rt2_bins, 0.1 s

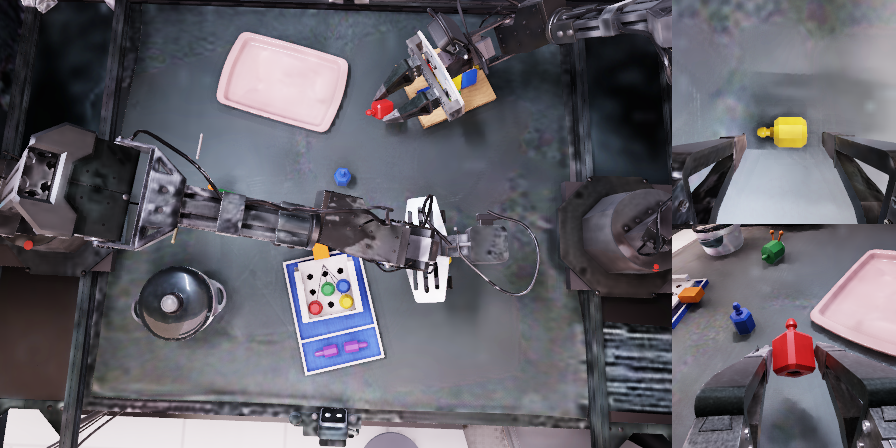R 197 -66 65, -44 86 -24, 90 42 -14, 31. L -39 -164 37, 4 -49 -87, -100 -9 0, 65. Camera -104 4 708, 15 1 -99, 4 -100 0

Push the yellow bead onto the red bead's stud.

0 128 128 128 128 128 128 170 128 127 125 128 128 128 11
